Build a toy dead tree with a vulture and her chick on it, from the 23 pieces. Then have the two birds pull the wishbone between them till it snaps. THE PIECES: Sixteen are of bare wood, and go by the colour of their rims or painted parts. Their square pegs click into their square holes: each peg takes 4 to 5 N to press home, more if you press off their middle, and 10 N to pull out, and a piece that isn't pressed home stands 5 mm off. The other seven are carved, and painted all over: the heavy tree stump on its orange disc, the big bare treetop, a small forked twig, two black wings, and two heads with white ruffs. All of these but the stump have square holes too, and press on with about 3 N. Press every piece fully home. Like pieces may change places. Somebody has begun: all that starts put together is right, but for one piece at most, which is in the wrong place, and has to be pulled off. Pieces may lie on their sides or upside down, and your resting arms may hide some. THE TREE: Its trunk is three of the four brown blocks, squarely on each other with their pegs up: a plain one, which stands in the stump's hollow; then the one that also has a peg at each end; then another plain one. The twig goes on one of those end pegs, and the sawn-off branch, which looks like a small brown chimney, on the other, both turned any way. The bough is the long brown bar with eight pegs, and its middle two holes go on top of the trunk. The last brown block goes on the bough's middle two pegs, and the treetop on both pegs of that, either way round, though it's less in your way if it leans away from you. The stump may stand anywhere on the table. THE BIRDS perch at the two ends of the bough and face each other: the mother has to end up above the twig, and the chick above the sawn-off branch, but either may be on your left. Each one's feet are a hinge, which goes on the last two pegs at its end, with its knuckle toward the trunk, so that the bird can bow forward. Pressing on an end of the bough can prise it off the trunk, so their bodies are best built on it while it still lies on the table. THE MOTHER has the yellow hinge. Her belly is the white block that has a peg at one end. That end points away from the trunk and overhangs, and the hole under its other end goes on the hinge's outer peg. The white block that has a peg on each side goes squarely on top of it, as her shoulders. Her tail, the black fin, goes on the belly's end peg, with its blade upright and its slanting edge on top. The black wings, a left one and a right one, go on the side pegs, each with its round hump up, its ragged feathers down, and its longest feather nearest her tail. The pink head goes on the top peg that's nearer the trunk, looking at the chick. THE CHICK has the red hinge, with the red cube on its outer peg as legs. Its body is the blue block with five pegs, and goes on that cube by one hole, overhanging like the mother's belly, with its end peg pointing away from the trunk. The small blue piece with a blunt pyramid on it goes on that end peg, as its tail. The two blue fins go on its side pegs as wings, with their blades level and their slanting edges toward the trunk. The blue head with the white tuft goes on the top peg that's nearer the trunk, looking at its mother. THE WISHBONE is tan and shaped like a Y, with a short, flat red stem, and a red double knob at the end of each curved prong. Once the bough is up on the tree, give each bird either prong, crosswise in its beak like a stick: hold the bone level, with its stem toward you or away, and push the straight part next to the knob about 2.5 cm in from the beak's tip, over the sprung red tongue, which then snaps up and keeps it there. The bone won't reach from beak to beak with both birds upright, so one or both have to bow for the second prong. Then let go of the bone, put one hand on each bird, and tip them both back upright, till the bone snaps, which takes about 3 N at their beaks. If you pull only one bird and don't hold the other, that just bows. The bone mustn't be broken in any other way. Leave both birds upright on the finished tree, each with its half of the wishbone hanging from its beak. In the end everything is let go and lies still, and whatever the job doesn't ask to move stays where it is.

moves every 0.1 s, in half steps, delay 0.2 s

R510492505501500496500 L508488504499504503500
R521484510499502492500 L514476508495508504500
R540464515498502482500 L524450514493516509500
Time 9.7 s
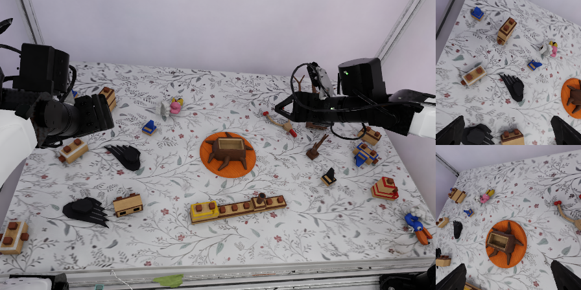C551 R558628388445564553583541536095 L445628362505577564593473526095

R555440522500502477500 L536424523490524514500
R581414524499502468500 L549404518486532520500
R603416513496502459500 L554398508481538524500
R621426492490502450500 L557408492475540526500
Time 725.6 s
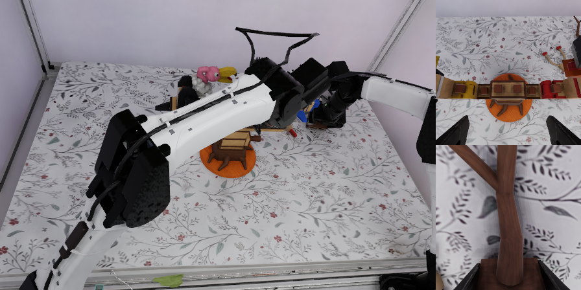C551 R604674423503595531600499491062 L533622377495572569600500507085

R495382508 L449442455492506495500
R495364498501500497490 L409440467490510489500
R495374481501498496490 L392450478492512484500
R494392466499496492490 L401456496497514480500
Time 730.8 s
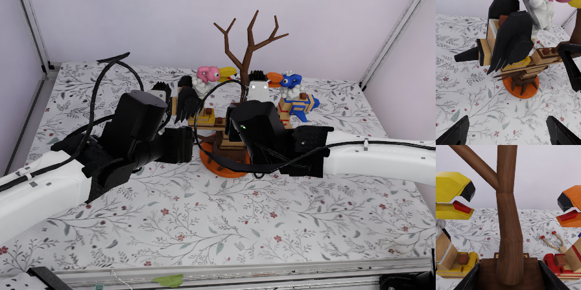C551 R529622381492529595600497509062 L492627358539556573592470473085

R503510526506504504490
R502506518504502505490
R502504516504502505490
R502502516504502505490
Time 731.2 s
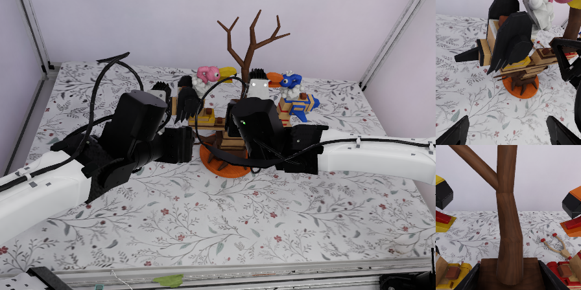C551 R529623386494527596600499507062 L492626358539556573592470473085

R502506516504502505490
R502510518
R504506516
R504502511
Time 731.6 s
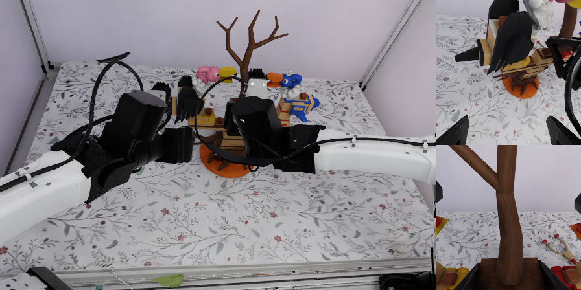C551 R529625388493527596600499507062 L492627358539556573592470473085

R504498505
R505496502
R505498502
R505498502
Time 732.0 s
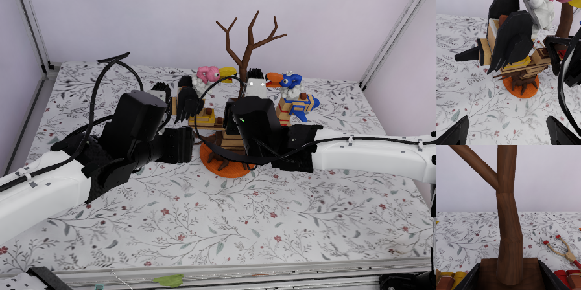C551 R529626389493526596600499507062 L492627358539556573592471473085

R505494502
R505492502
R505494502
R504494501
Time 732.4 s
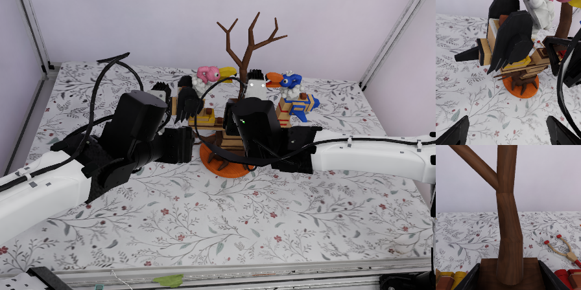C551 R529626389493526596600501507062 L492627358539556573592471473085

R504496499
R504496499
R504496499
R504496499
R504498499
R502504499
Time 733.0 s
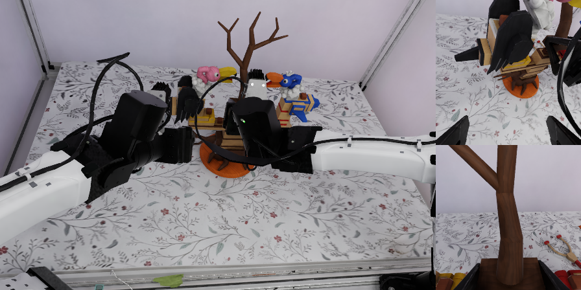C551 R529626390493526596600501507062 L492627358539556573592471473085

R501506497
R499508498
R499506498
R497504499
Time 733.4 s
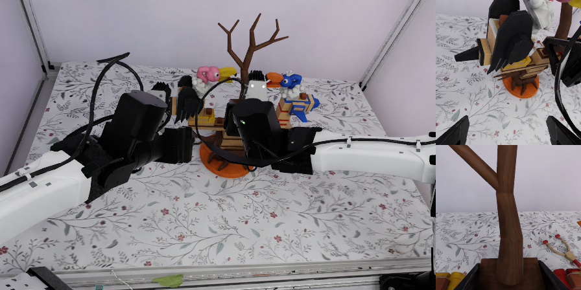C551 R529627390494526596600500506062 L492627358539556573592471473085

hold
hold
hold
R497502499
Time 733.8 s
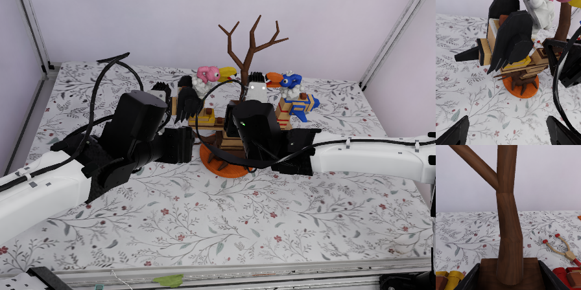C551 R530628389494525597600500506062 L492627358539556573592471473085

R497502499
R497504499
R497504499
R497504499
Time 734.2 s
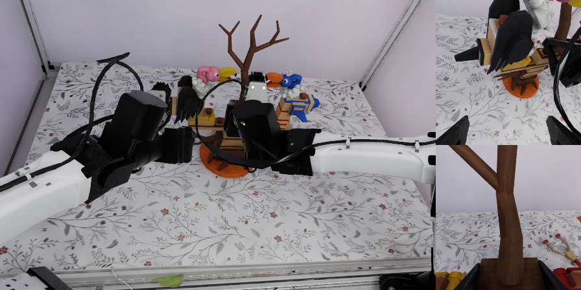C551 R530627390494525597600501506062 L492627358539556573592471473085

R497506499
R497506499
R497506499
R497508499
R497508499
R499508498
R499510498
R499512498
R497506499
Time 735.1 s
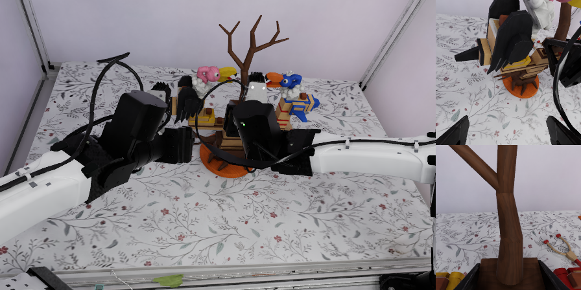C551 R529628390494525597600501506062 L492627358539556573592471473085

R497504499
hold
hold
hold
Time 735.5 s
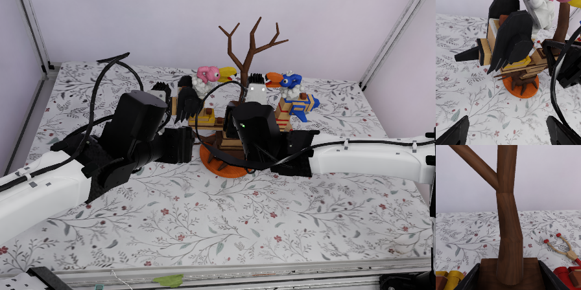C551 R529629390494525597600501506062 L492627358539556573592471473085

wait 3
R498494501
R499488503
R499478503
R501470502
R501468504
R501466504
R498472501
R496478499501498502490
R495480498
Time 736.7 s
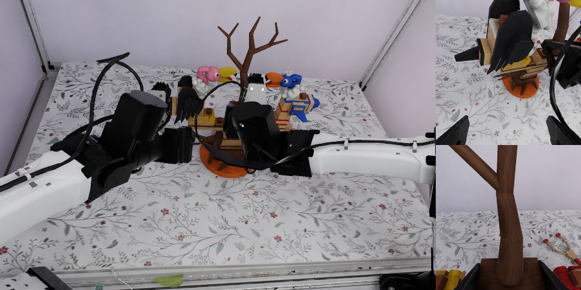C551 R529629389494525597600500506062 L492627358539556573592471473085

R495482498
R495482498
R495482498
R495484498
R495484498
R496484499
R496484501
R498484501
R498484501
R498484501
R498484501
R498486501
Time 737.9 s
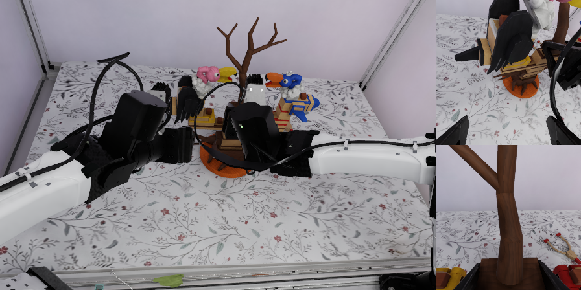C551 R529628389493526596600500507062 L492627358539556573592471473085

R498490501
R500494500
R500494500
R500494500
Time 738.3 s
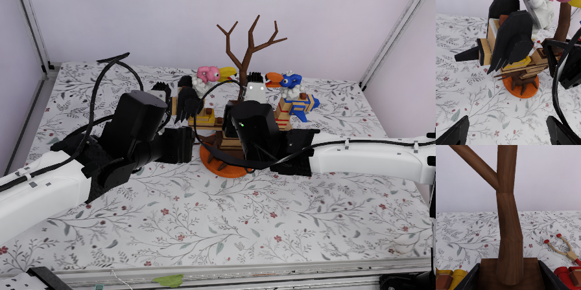C551 R529627389493525597600500507062 L492627358539556573592471473085

R500496500
R500496500
R500496500
R500496500
R500496500
R500496500
R500496500
R500496500
R501498502
R503500503
R504502505
R504504505
R504506505
R506506504
R506506504
R506508504
R506508504
R506510504
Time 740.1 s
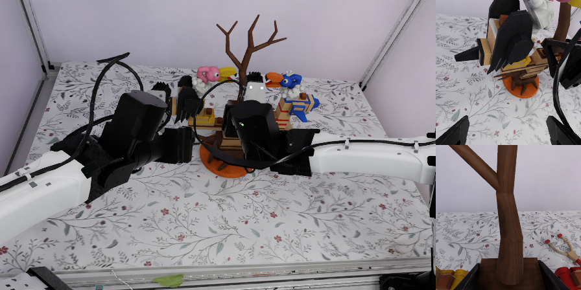C551 R528627389493525596600501507062 L492627358539556573592471473085

R506510504
R508512504
R505510502
R505506502
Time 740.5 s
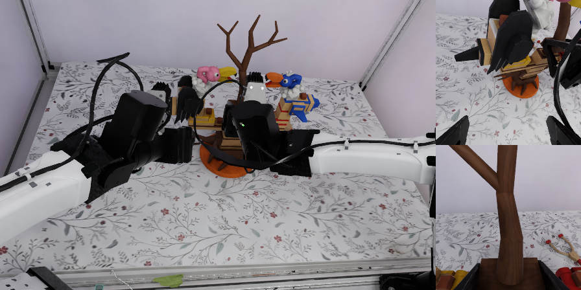C551 R528628389492525597600502507062 L492627358539556573592471473085

R500502500
hold
hold
R500502500
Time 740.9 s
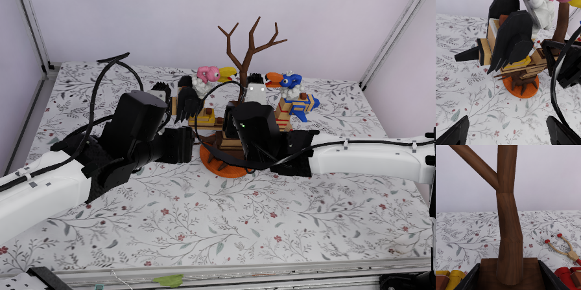C551 R529629390493525597600501507062 L492627358539556573592471473085

R500504500
R500504500
R500506500
R500508500
R500508500
R500508500
R500508500
R500508500
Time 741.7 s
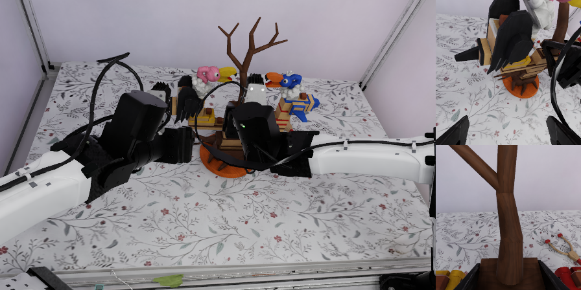C551 R529629390493525597600501507062 L492627358539556573592471473085

R500508500
R500508500
R500508500
R500508500
R500508500
R500508500
R500508500
R500506500
R500506500
R502498499
R504488501
R504480501
R504470501
R504468501
R504466501
R502470499
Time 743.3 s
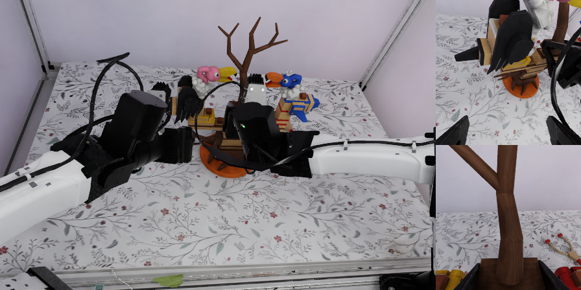C551 R529629389493525597600501507062 L492627358539556573592471473085

R499476498
R499478498
R499480496
R499480496
R497480497
R497482497
R497482497
R497482497
R497482497
R497482497
R497484497
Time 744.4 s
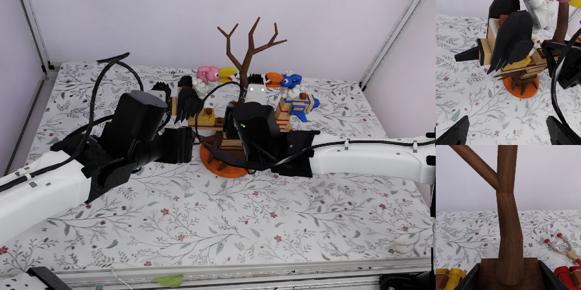C551 R529629389493526596600500508062 L492627358539556573592471473085

R497484497
R497486497
R499488496
R499490498
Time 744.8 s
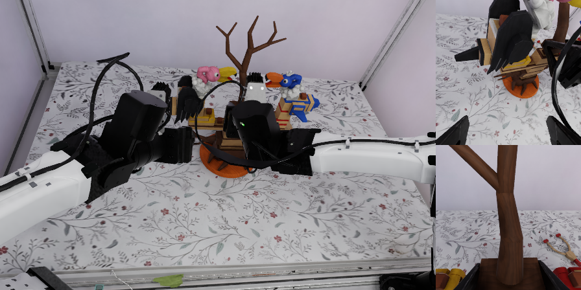C551 R529628389493526596600499508062 L492627358539556573592471473085

R500490500
R503492501
R501492502
R500494500
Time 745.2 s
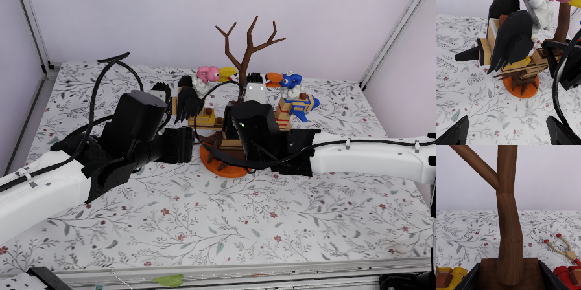C551 R529628389493526596600499508062 L492627358539556573592471473085

R500494500
R500494500
R500494500
R500494500
R500496500
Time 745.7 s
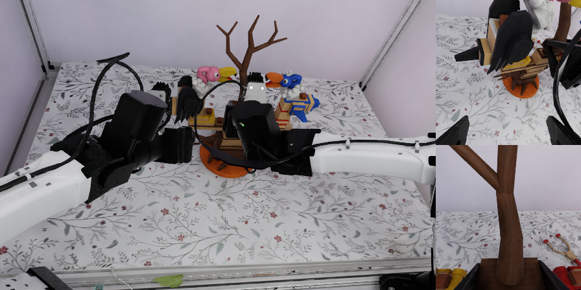C551 R529627389493526596600500507062 L492627358539556573592471473085

hold
hold
hold
hold
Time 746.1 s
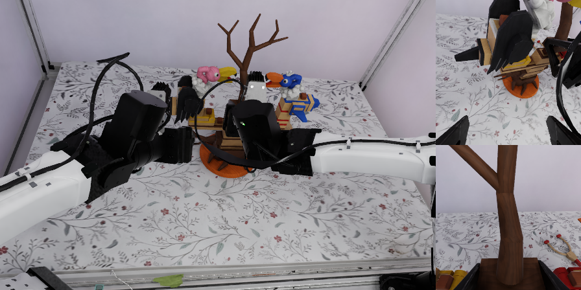C551 R529627389493525597600501507062 L492627358539556573592471473085

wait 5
R503506501
R503508503
R503510503
R503512503
R505516502
R505518502
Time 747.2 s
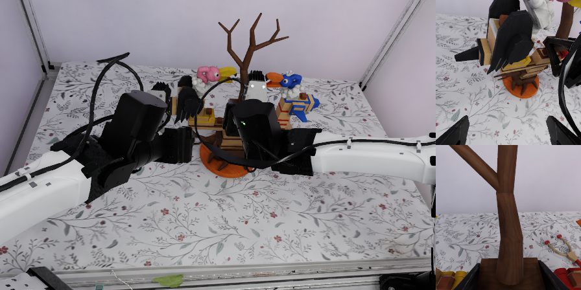C551 R529626389493525597600502507062 L492627358539556573592471473085

R505518502
R505520502
R507522502
R507522502
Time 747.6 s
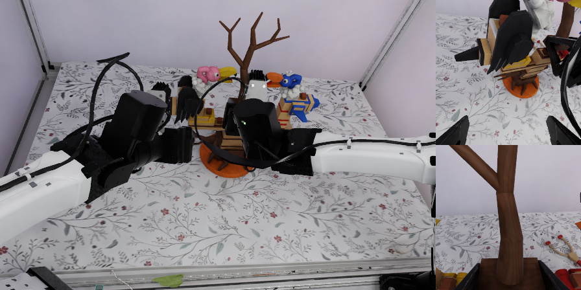C551 R528626389492524597600503507062 L492627358539556573592471473085

R505520502
R503514503
R501508504
R501508504
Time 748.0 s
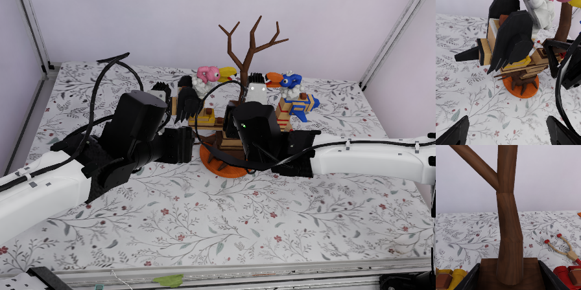C551 R529627389493525597600501507062 L492627358539556573592471473085

R501508504
R501508504
R499508503
R498508501
R497508499
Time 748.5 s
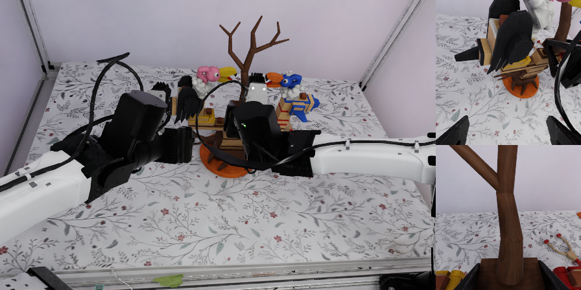C551 R530628389493525597600501507062 L492627358539556573592471473085

R497508499
R497510499
R497512499
R497510499
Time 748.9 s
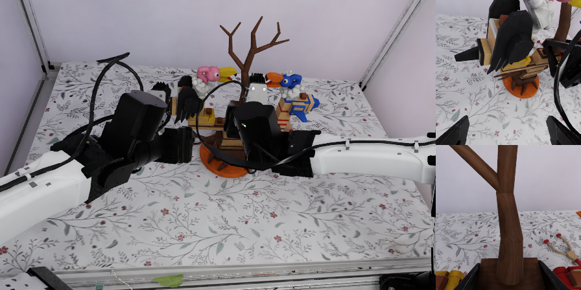C551 R530628389493525597600501507062 L492627358539556573592471473085

R497510499
R497508499
R497508499
R497508499
